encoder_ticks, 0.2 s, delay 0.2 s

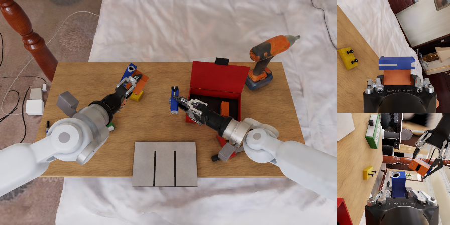R joints 24 40 -84 95 -18 7 26, 592 0 298, 53 85 -8, -4 12 99, 30. L joints -21 -26 54 -119 -154 -24 -35, 606 123 365, 85 -35 -40, 21 -46 86, 60. Camera 147 -7 987, 50 3 -87, 6 -100 -1
2322,2502,1093,3125,1846,2132,2345,30,1809,1748,2661,692,300,1780,1653,60

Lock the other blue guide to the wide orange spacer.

2265,2484,1144,3167,1930,2090,2366,18,1891,1643,2613,708,342,1658,1673,48
